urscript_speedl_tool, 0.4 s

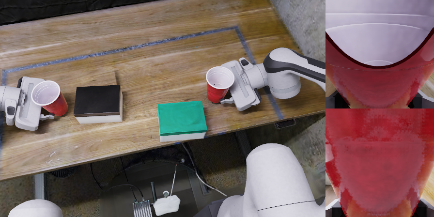R 215 841 506, -91 34 -24, -24 4 97, 68. L -412 842 445, 88 47 5, 6 -1 -100, 66. Camera 882, 0 89 46, 100 0 0

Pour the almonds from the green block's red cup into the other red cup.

speedl(in_tool([-0.024, 0.000, 0.009, 0.00, 0.00, -0.01]), a=5) # right
rq_move(47) # right
speedl(in_tool([-0.015, 0.001, 0.009, 0.00, 0.01, 0.01]), a=5) # left
rq_move(53) # left
